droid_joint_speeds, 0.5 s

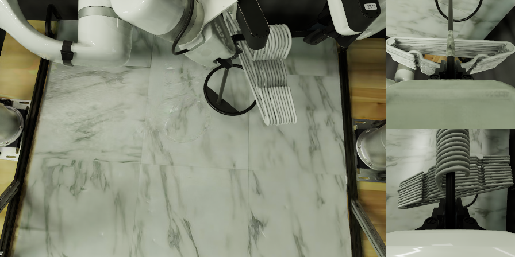R joints -38 -54 -38 28 69 -55, 114 -231 387, -10 56 -82, 99 17 0, 12. L joints 6 2 -76 16 41 -26, 89 -80 359, 23 -53 -82, 93 38 2, 12. Camera -277 -21 968, 30 1 -95, 6 -100 1

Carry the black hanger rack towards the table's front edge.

[1.07, 0.05, 0.06, -0.54, -0.47, 1.11, 1.00, -0.44, -0.32, 0.31, 0.31, 0.16, -0.58, 1.00]
